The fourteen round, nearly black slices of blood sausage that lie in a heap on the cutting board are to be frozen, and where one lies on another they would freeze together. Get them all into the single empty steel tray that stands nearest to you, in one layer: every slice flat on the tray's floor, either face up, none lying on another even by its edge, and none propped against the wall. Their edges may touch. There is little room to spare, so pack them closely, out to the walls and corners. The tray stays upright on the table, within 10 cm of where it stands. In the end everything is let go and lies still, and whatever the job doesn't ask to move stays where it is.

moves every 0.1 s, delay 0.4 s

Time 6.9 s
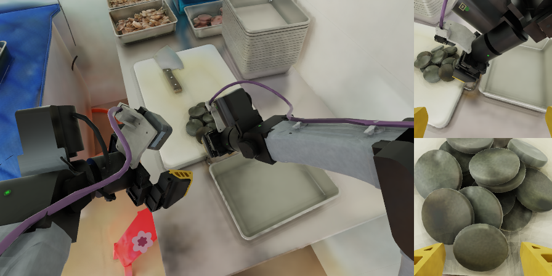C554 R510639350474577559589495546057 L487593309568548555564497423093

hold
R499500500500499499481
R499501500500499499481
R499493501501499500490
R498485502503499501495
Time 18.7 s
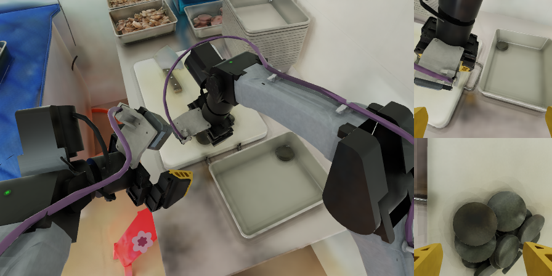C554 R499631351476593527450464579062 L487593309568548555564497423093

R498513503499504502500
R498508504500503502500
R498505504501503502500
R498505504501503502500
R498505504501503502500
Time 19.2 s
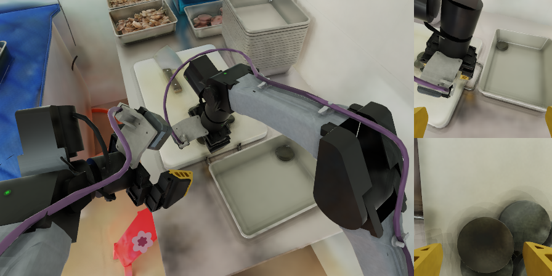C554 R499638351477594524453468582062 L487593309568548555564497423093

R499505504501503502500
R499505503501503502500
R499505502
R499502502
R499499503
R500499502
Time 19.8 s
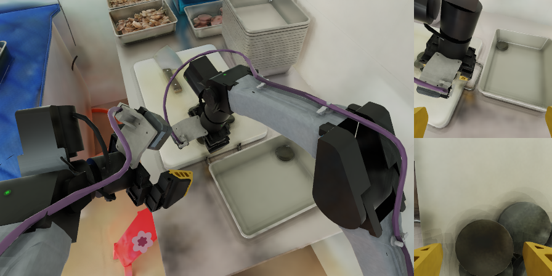C554 R498639351476594524454467582062 L487593309568548555564497423093

hold
hold
hold
hold
R501500499499500499481
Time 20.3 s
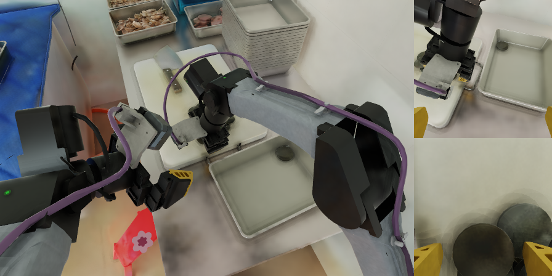C554 R498639352475593526456466583062 L487593309568548555564497423093

R501500499499500499481
R500491500501500500490
R500483501502500502493
R500461503506501505493
R501440504509502508494
R505426497505516521504
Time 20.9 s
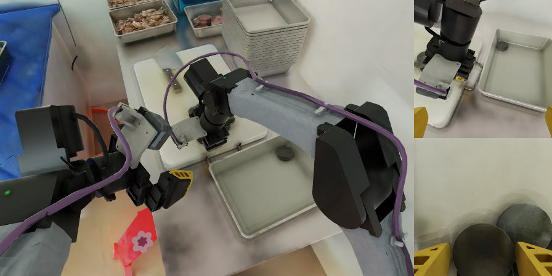C554 R498639352475593526456466583049 L487593309568548555564497423093

R510414490501529533500
R515424483492540541490
R514438484487546546490
R512458479480546547504
R511472473475545548500
R509477470474542547500
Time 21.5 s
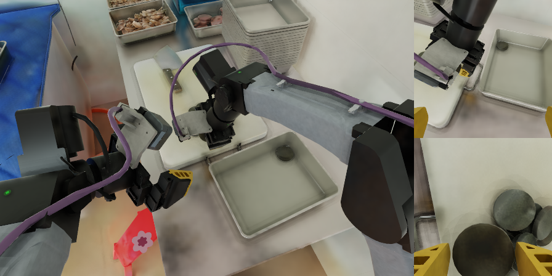C554 R503626346464589529482463591049 L487593309568548555564497423093

R508477470476539547500
R504479477485530540500
R501483485494521534500
R497485495504512526500
R496486501510507519500
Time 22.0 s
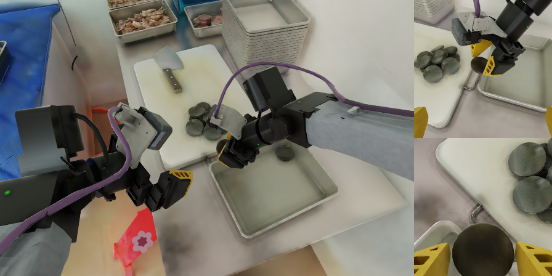C554 R513628330443578527547504588049 L487593309568548555564497423093

R495479507514503515500
R494473511515501512500
R494469513515500510500
R494469513513500508500
R495470511511500507500
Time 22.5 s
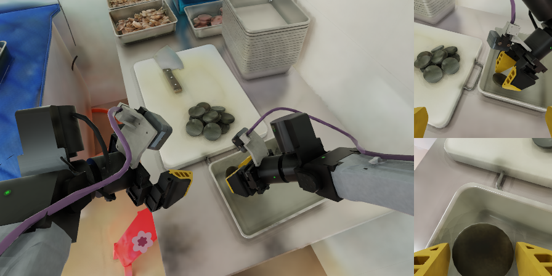C554 R517637320432567530560528575049 L487593309568548555564497423093

R496472509510500506500
R497473508510500505500
R497474508509500505500
R497477507508500504500
R498486505505500503500
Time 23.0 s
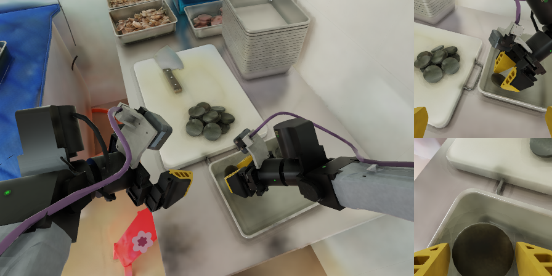C554 R516635322430563533560526576049 L487593309568548555564497423093

R499495503
hold
hold
hold
hold
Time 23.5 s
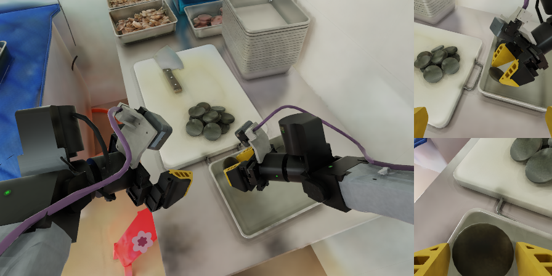C554 R515629323427557538558523578049 L487593309568548555564497423093

R498509498498499499500
R496516497497498498500
R495528497495498497500
R495541497493498495500
R496545497492498495500
R496541496493498496500
R496530497496498497500
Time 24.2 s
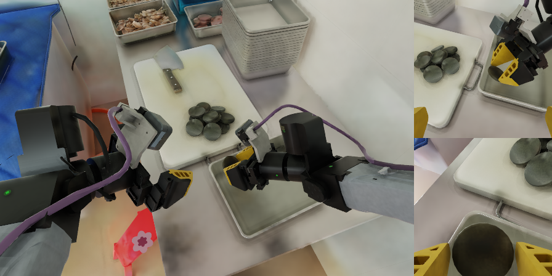C554 R515629324427557538558523578049 L487593309568548555564497423093

R496524497497498498500
R496518496498498498500
R496515495498498498500
R497514494497498498500
R497514494497498498500
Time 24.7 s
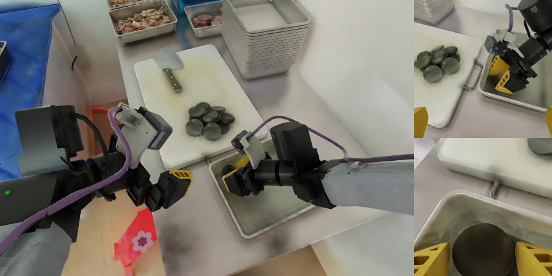C554 R514641324429562534559526576049 L487593309568548555564497423093

R497515493497498498500
R497514494497498498500
R498513494497498498500
R499508496
R500505497
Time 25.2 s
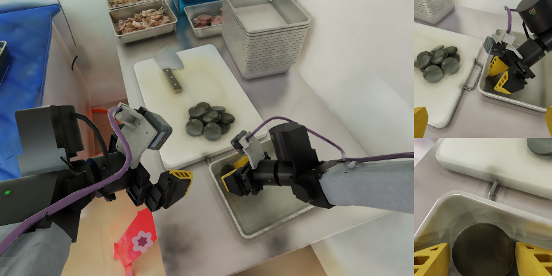C554 R514641325429562534559526576049 L487593309568548555564497423093

R501505497
R501505497
R501505497
R501505497
R504500497
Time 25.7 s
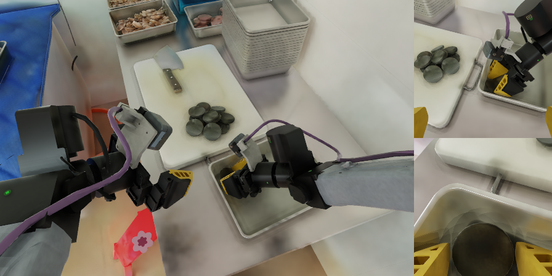C554 R513643324429562532558527577049 L487593309568548555564497423093

R507495498498501498500
R506490496
R505486494499501499500
R503489496
R502494497499501499500
R501497499500501499490
R501500500500501499504
R500502500
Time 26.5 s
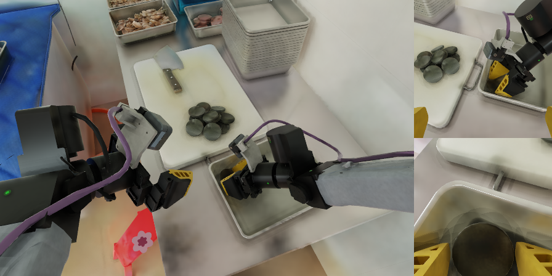C554 R514643323429563531558527577049 L487593309568548555564497423093

R501503500
R501503501
R502503501
R502503501
R503503501
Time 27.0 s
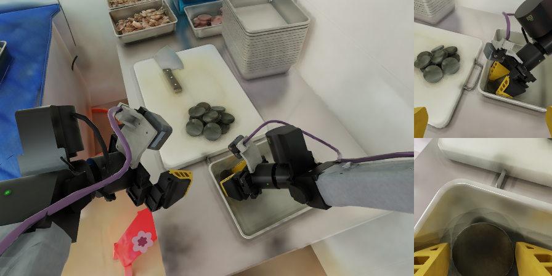C554 R513643322429563531557527577049 L487593309568548555564497423093

R503503501
R503503501
R503503501
R503503501
R503503501
R502502500
R499498501500500501500
R497495502502499503500
R495492503503498504490
R494490504504498505504
R495490503503498504500
R495490503503498504500
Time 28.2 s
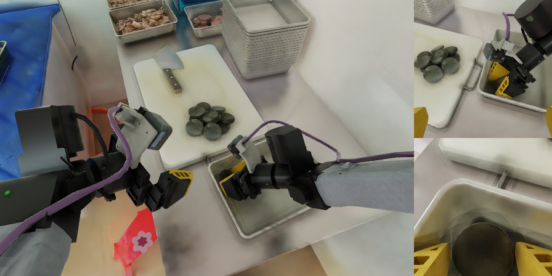C554 R513643323429563531557527578049 L487593309568548555564497423093

R496490502503498504514
R496490502503498504505
R498484503503499504500
R499474505505499505495
R501461505506500505500
